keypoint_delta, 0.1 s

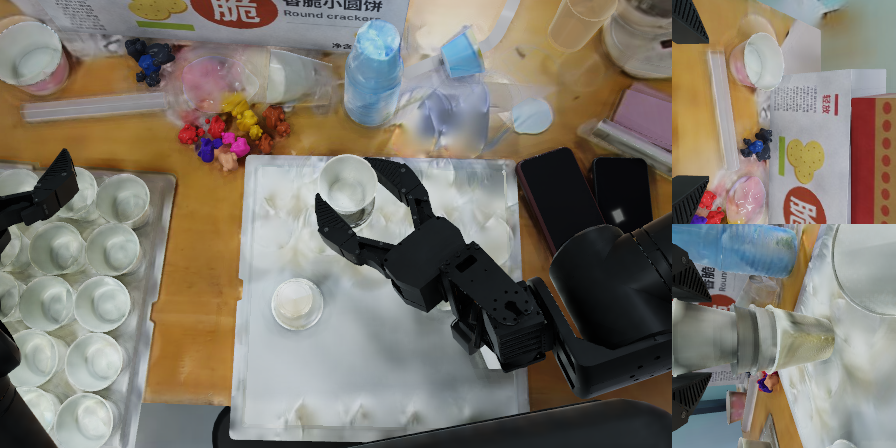R 12 664 211, -57 42 71, -78 0 -62, 65. L -360 662 258, 9 59 80, 100 -3 -9, 108. Camera 798, 0 97 24, 100 0 0

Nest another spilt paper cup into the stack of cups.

R501513499493502493506502503 L499500499498503499498501499
